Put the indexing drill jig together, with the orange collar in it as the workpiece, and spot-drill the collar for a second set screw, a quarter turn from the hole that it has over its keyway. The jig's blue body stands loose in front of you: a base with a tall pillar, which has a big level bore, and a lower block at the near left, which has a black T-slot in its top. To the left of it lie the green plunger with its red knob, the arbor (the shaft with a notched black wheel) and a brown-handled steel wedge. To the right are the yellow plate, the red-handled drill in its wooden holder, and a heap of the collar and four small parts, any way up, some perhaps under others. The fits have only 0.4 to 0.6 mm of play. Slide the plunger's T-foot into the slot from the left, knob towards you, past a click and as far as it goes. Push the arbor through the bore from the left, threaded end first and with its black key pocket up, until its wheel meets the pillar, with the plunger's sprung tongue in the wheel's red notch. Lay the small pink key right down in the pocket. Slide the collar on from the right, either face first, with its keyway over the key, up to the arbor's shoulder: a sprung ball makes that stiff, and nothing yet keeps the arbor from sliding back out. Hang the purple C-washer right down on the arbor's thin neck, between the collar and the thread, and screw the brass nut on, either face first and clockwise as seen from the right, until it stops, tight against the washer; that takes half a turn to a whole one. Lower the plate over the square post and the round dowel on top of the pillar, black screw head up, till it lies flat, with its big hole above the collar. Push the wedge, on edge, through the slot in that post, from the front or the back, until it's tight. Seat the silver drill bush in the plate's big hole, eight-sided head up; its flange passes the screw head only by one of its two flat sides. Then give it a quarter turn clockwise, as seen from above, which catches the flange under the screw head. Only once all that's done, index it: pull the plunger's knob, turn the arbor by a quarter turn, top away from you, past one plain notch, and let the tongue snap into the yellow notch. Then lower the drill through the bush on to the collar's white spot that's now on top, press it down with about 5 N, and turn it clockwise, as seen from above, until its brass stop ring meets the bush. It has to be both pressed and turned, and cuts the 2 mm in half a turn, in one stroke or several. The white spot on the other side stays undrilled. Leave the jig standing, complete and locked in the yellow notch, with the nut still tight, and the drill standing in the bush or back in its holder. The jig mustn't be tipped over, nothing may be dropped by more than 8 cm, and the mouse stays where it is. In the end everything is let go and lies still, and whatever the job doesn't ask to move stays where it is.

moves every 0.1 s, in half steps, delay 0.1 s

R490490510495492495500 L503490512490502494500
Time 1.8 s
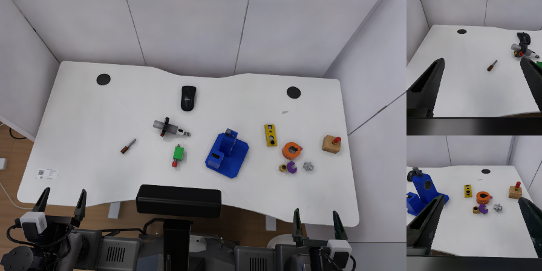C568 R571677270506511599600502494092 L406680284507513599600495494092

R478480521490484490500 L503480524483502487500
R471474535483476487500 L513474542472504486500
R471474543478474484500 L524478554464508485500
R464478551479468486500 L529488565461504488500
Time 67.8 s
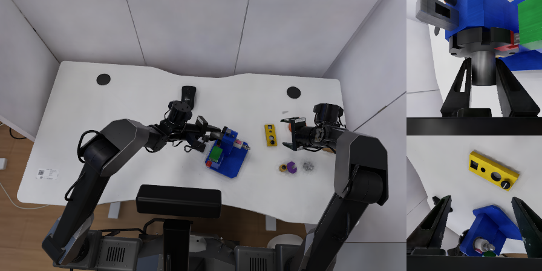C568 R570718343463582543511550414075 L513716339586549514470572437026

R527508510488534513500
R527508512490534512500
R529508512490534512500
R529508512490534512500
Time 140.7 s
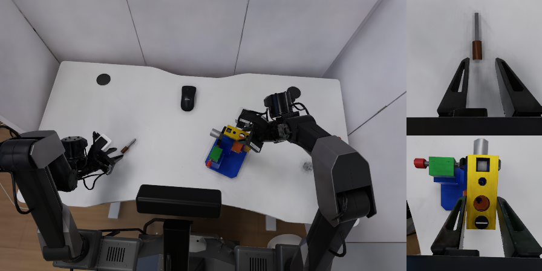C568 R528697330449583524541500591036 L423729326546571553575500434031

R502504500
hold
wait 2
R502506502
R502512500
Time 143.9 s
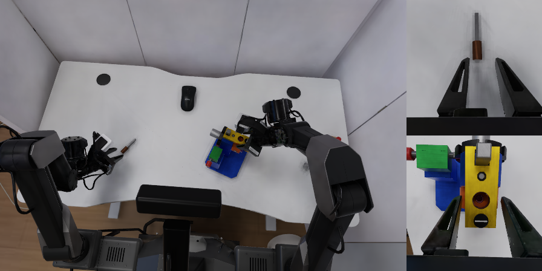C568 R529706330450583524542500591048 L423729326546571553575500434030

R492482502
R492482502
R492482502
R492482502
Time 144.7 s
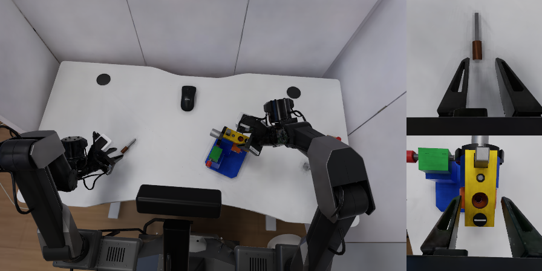C568 R529704331449582525542499591049 L423729326546571553575500434030

hold
L501510506
L503520512
L505526513
L506524511
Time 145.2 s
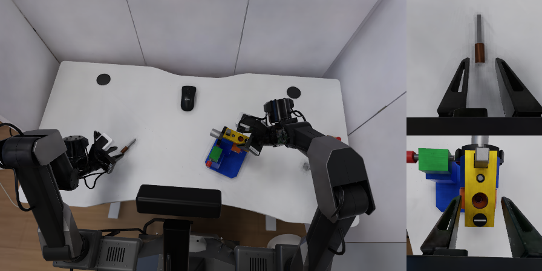C568 R529704331449582525542499591049 L424731328546571554576500434030

L508520508
L508516507
L507514505
L508514507
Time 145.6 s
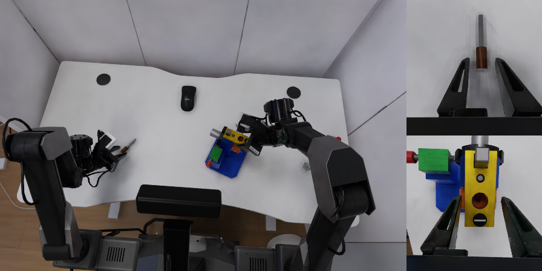C568 R529704331449582525542499591049 L425734330546571553576500434030

L508512507
L505510505
L502506502498500500476
L500502500498500500476
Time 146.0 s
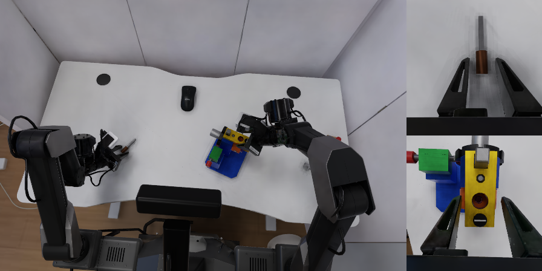C568 R529704331449582525542499591049 L426736331546571553575500434025

L500500500498500500488
L500500498500500500494
L500500498500500500494
L500500498500500500494
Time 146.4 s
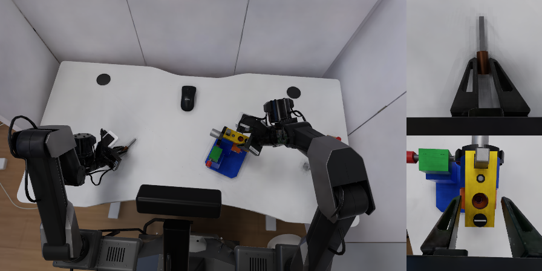C568 R529704331449582525542499591049 L426736332546571553575500434014

hold
hold
R511484495498500498500 L502488498
R523470491 L503474497
R539468493495502489500 L525458492498498500490
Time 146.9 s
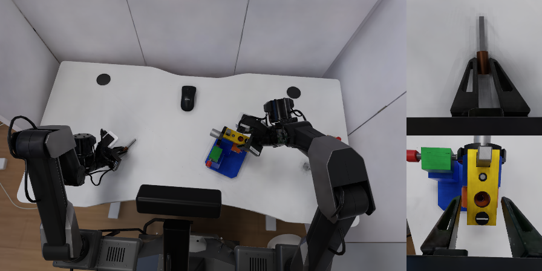C568 R529703329449583523542500591049 L426736331546572552575499434014

R556476494491504479500 L548446494
R538486498495502485500 L544454496506502499490
R533498501495502485500 L551460497506500499490
R538506498489502480500 L558466495
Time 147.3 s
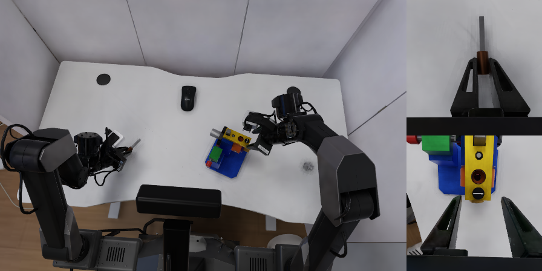C568 R536699328457588520542500591049 L432729329544573552578498437014

R545508498487504478500 L580460491504500499490
R531506501493502485500 L559468497506502499490
R531506499493502485500 L563466496508504498490
R538508496489502480500 L564466494504498499490
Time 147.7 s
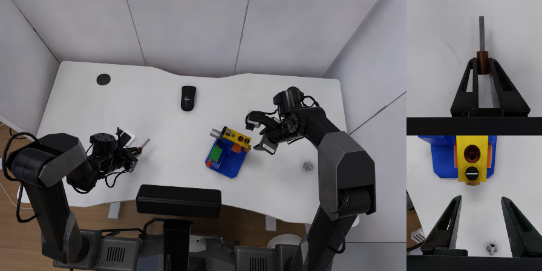C568 R543700327469594514543501590049 L442725327541574553580499440014

R542512497489502478500 L582460490503500497490
R529510500493502485500 L560466495
R530510497493502485500 L562466493503502497490
R540512495489502480500 L564466492502496500490
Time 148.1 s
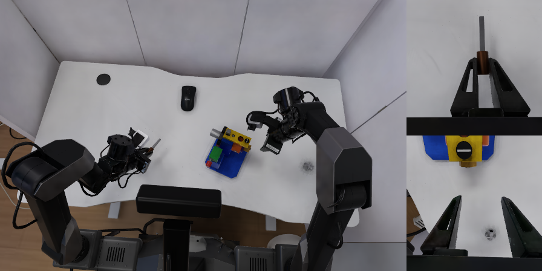C568 R548702326481598509544501590049 L453721325539574554581499442014

R544514496487502478500 L584458490503500497490
R531512499491502486500 L562466493503502497490
R530514497493502485489 L561470491503502497490
R538516496489504480489 L565470490502496498490
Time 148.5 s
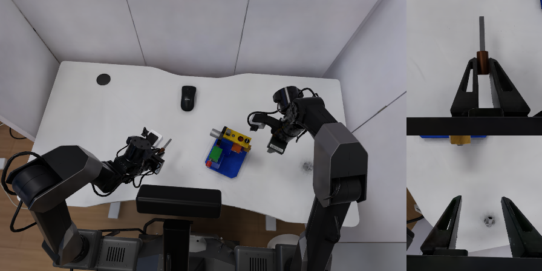C568 R555704325493600502545501589047 L463716323537575555583500445014

R544518494487504476493 L581464486502498498490
R530514497491504486500 L559474491
R530516497493502485500 L557476490502502498490
R538520496489502480500 L561476489500496500490
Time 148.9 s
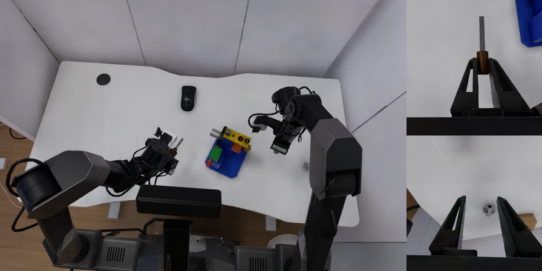C568 R561707325506600496546501589038 L474711322536575556585500447014

R543524493487504478500 L579468485500498500490
R530518496491504486500 L559476489
R530518496491502486500 L557478490500500498490
R538524496489502480500 L563478488500494500490
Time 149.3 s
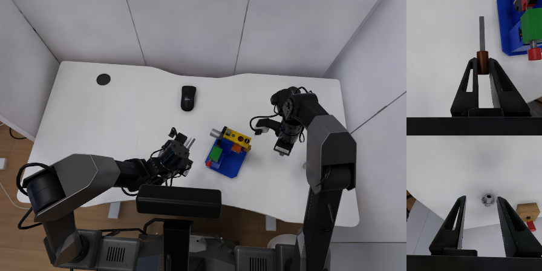C568 R567710324518598489548501588038 L485707319533575557586500449014

R546530494487504478500 L579470487
R529522494491502486500 L557482488500502498490
R532522495490502484500 L553482488500498498490
R541528493489502478500 L561478489498494500490
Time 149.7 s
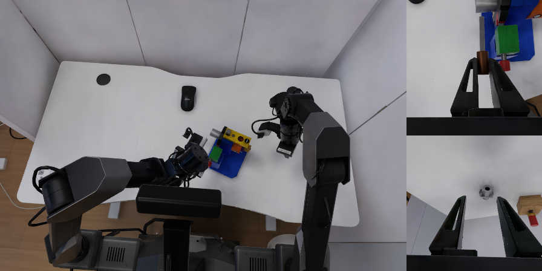C568 R573715323530594483549501587038 L495702318532575558588500452014

R543536493487502478500 L573474486
R543540491485504479500 L563482488500500500490
R541538491487504480500 L548490494
R537534492490502482500 L538494498500498500490
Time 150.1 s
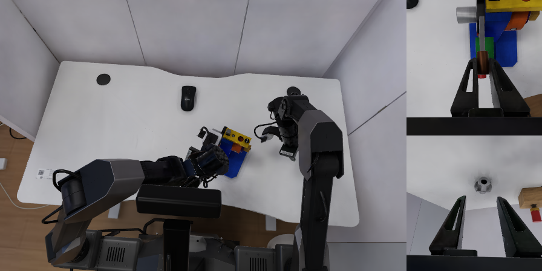C568 R581721322543587475550500587038 L506698316530576558589500454014

R527524494493502487500 L528496498
R521520495494502493500 L519500502
R520518496497502495500 L511502506
R519516494497500495500 L508504508
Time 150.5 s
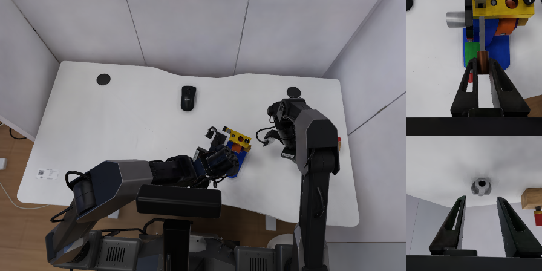C568 R585726321549582472550500586038 L510697316529576558589500455014

R517514492 L506504509
R515514493497500497500 L506502509
R513508495 L504500507
R511508495 L506500511
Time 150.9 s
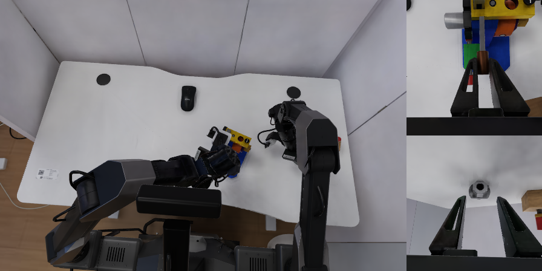C568 R587728321551581471550499587038 L511699316529576558589500455014

R515508493 L511500514
R515508493 L509500512
R511502494 L504502507
R507500496 L503500503
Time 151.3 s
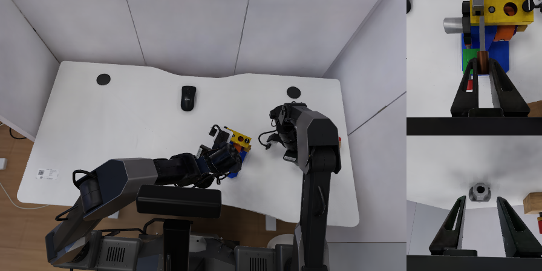C568 R588730320551581471550499586038 L512699318529576558590500456014

R506500499 L503498503
R506500499 L503498503
R506500499 L501498504
R506498499
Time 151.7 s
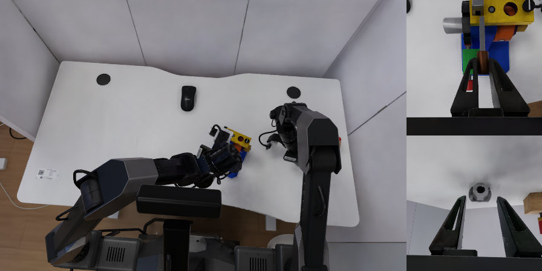C568 R588730320551581471550499586038 L512699318529576558589500455014

R504498499
hold
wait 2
L498504500500500498490
L496510501499498496490
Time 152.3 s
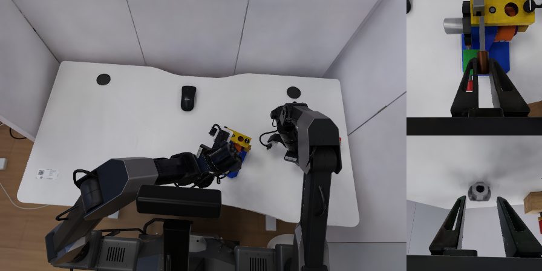C568 R589730320551581471550499586038 L513699318530576558589499455014

L494512499
L496510501
L499508504
L499508504
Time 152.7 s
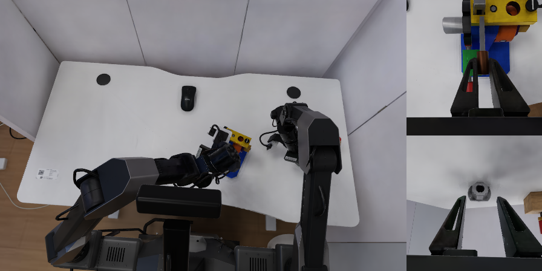C568 R589730320551581471550499586038 L512700319530575558590498456014

L496506501
L498506498
L498506498
L498504498
L498504498
hold
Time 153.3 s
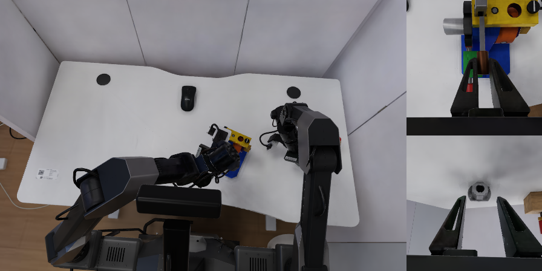C568 R589730320551581471550499586038 L512700319530575558590498456014

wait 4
L500500502
L501498506
L502498510
L503500514
L505500511
L506502509
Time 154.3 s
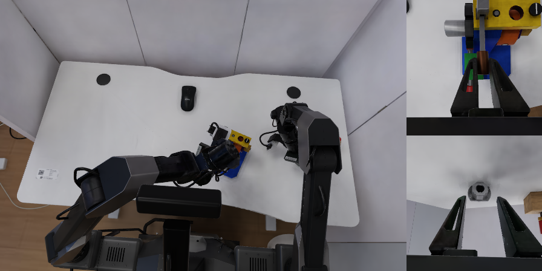C568 R589730320551581471550499586038 L512701321530575558590498456014

L504502507
L503500503
hold
hold
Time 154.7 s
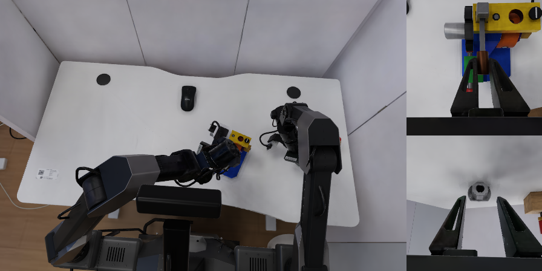C568 R589730320551581471550499586038 L513701321530575558590498456014

L503500505
L506502511
L508502517
L511502520
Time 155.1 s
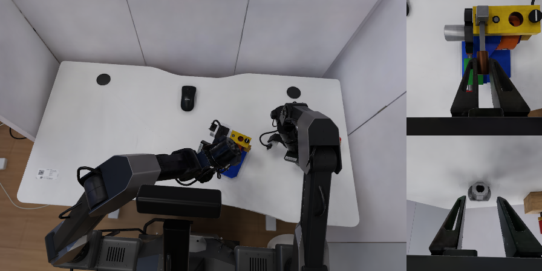C568 R589730320551581471550499586038 L513701323530575558590498456014

L511502520
L510502518
L507500513
L506500511
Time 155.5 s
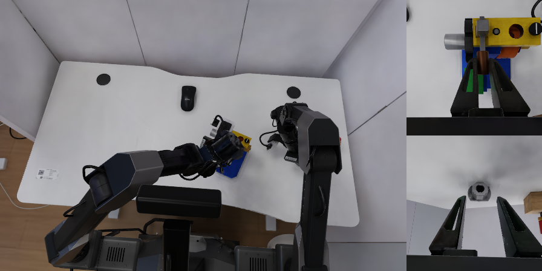C568 R589730320551581471550499586038 L515701326530575558590498456014

L507502513
L507502513
L507502513
L507502515
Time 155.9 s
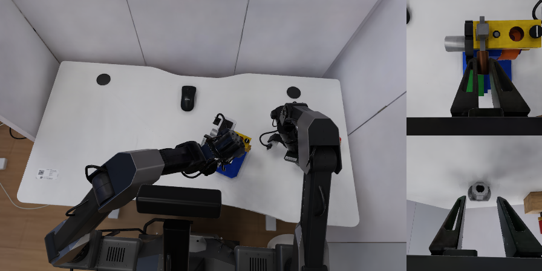C568 R589730320551581471550499586038 L515701327529576558590499456014

L507502515
L507502513
L507502513
L506500511
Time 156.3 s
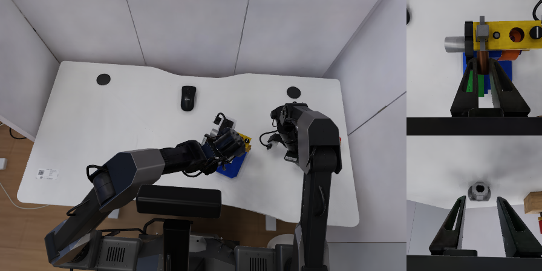C568 R589730320551581471550499586038 L516701327529576558590499456014

L506502511
L506502511
L505500511
L505502511
L506500511
L506500511
L505502511
L506502511
L506502511
L506500511
L506502511
L506498507502500498515
L505496503502502498515
L504498501502500498511
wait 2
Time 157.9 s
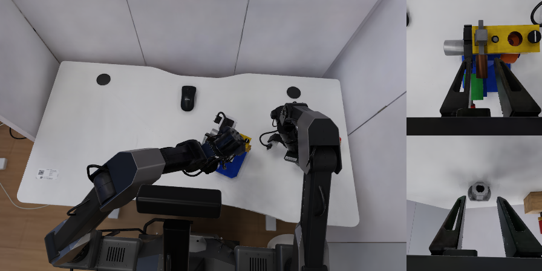C568 R589730320551581471550499586038 L516700328530576558589499455027

hold
R503506497 L494484489
R507512494 L487474480
R512518489 L488464474507500496506
R516520488 L490462472512504491506
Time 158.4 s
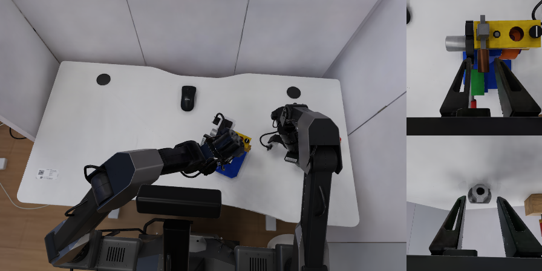C568 R590731319551581471550499587038 L515699326530576558590499456029

R514518489 L489474470516506488500
R512516491 L484484473520506487500
R507510494500502502473 L482490473522508487500
R503504497500502502473 L482494473520508487500
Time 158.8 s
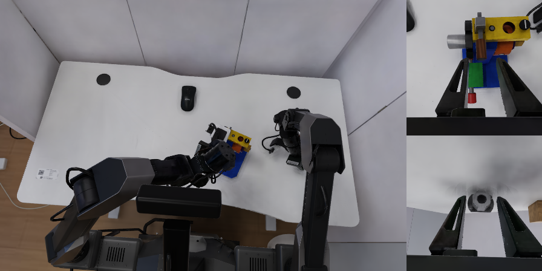C568 R592735317551581471550500586032 L513696322537566566588498453033

R500500500500500500485 L482494475520506487500
R498500498500500500490 L484494475520506487500
R498500500500500500490 L484498473520506489500
R498500498500500500490 L484500473520506489500
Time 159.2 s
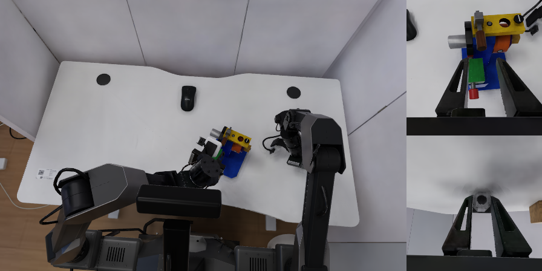C568 R593735317551581470551500586021 L510696317545552572586497449033

L484504475518508490500
L487508476517506492500
L490510484509504496500
L492512483508504498500
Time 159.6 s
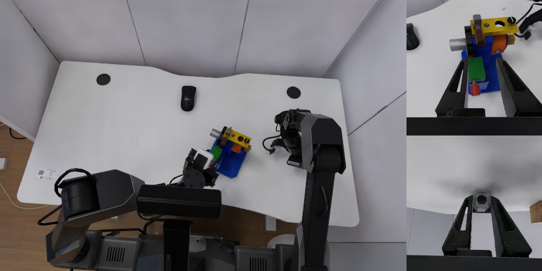C568 R593735317551581470551500586021 L507695314551539576583497445033

L493506485511504495500
L492508483511504495500
L495510487506502499500
L495510489506502499500
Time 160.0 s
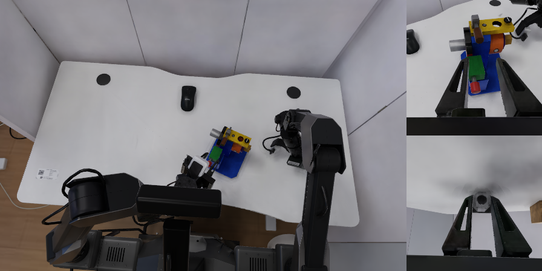C568 R593735317551581470551500586021 L506696311555532577582498443033

L493506487509504496500
L494510489506504499500
L498512492
L502504498
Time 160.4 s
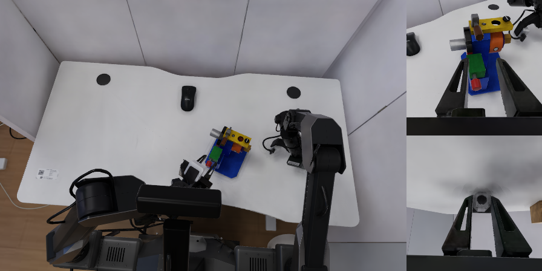C568 R593735317551581470551500586021 L504696310556527578581499442033

hold
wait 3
R498486500500500502490
R496472501
R482450504505500511490
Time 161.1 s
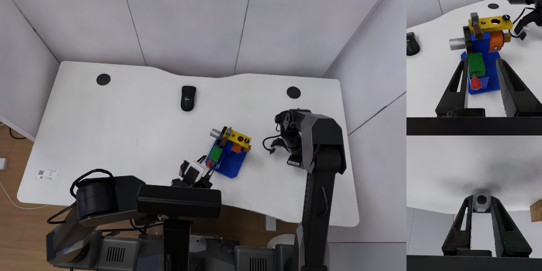C568 R592734317551581470551500586022 L504697310556527578581499442033

R470434511511498520490
R454424516516496527490
R446424516519496533490
R444430514520496535490
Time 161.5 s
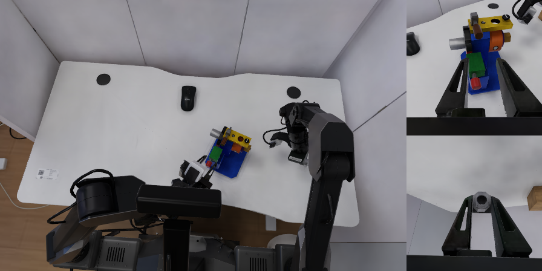C568 R586722318537590476551502586022 L504697310556527578581499442033

R444434514522498534490
R444438514522498534490
R444440514520496535490
R444446514520496535490
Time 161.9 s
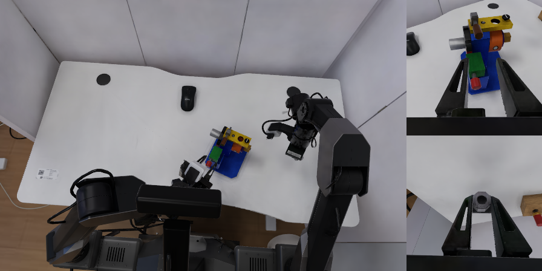C568 R574710320513599490549503587022 L505697310556527578581499441033

R444450516522498534490
R444454514522498534490
R443458512520496535490
R445464510520498535490
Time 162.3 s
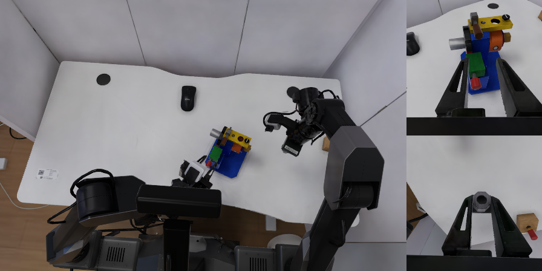C568 R563700323488599504548502588022 L505697310556527578581499441033

R445466510520498535490
R444468508518498535490
R442472509518498535490
R444478508520498535490
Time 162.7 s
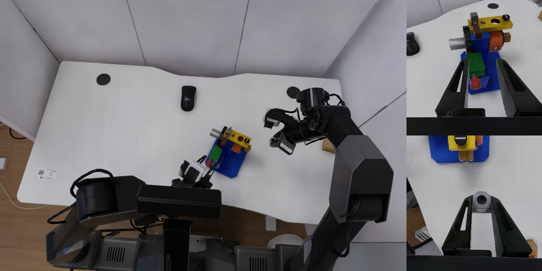C568 R551694326463591517547502588022 L505697310556527578581499441033

R444482508520498535490
R444486506518498535490
R444488506517496533490
R444494506517496533490
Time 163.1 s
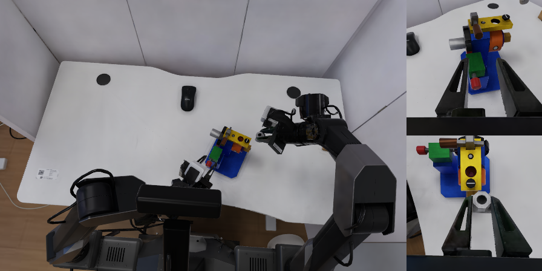C568 R540690328441576528546502589022 L505697310556527578581499441033

R448496505517496531490
R467502499510498518490
R473506500507498515490
R472504502508498517490
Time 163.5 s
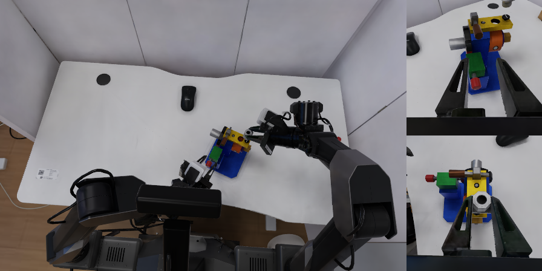C568 R532689330429561535545501590022 L505697310556527578581499441033

R474510502507498515490
R483508498504498509490
R489514498
R492514500501498504490
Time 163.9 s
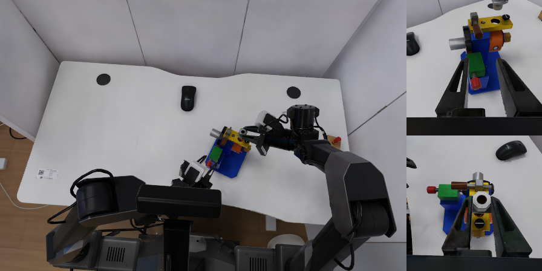C568 R528689330424553537544500590022 L505697310556527578581499441033

R492516500501498506490
R498518498
R504518499502498500490
R504512501
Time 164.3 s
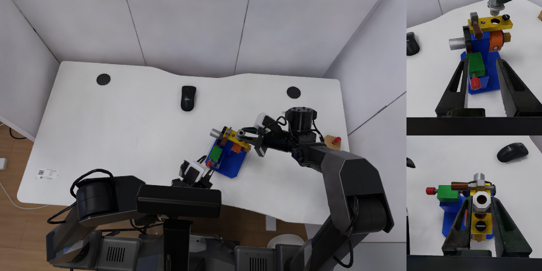C568 R527692330422550537543500590022 L505697310556527578581499441033

R502506502
R502504502
hold
hold
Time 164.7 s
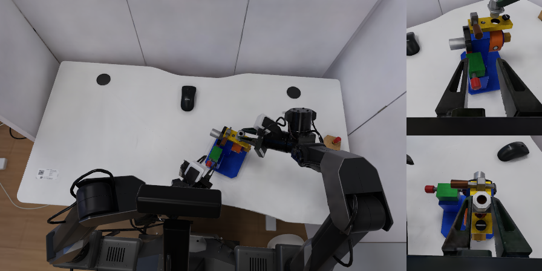C568 R527693330422551537543500590022 L505697310556527578581499441033

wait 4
R502502500
R504506499
R505510497
R505512497
R504512499
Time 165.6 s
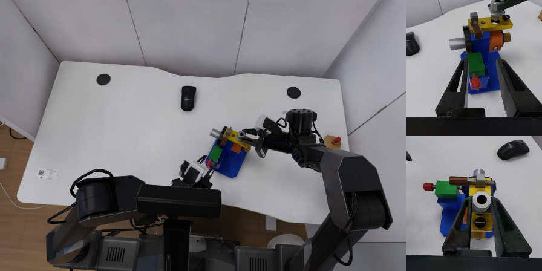C568 R528694330422550537543500590022 L505697310556527578581499441033

R502512500
R500510500
R500510500
R500508500
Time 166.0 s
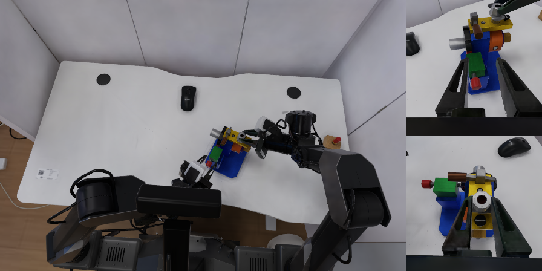C568 R529696330422550537543500590022 L505697310556527578581499441033

R500508500
R500506500
hold
hold
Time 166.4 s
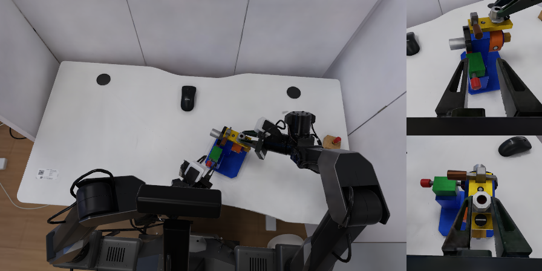C568 R528697330422550537543500590022 L505697310556527578581499441033

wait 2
R500504500
R500510500
R500512500
R500510500
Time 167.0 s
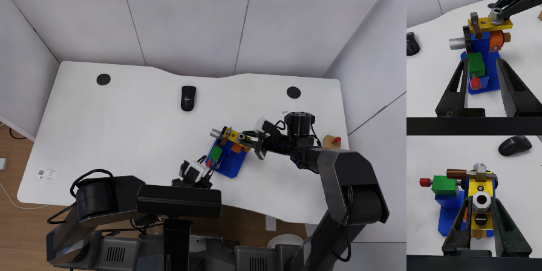C568 R528698330422550537543500590022 L505697310556527578581499441033

R498502500496500493514
R498498500495500487513
R496494501489500476509
R494494499485498469500
